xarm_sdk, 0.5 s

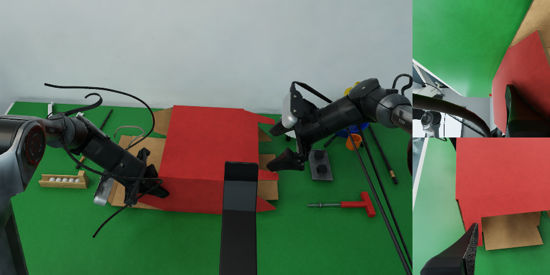R 389 -113 149, 9 70 -71, 99 -12 1, 100. L 312 132 75, -3 -69 -72, 100 -3 -2, 3. Camera -196 11 752, 71 3 -70, 5 -100 0
right.set_servo_cartesian([388.6, -113.4, 149.0, 179.5, -45.1, 83.5])
right.set_gripper_position(850)
left.set_servo_cartesian([312.0, 131.7, 75.1, -178.7, 43.7, 89.2])
left.set_gripper_position(22)

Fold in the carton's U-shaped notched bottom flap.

right.set_servo_cartesian([385.8, -112.7, 154.0, 179.6, -45.9, 84.3])
left.set_servo_cartesian([312.1, 130.8, 78.3, -179.4, 44.2, 88.4])
left.set_gripper_position(0)
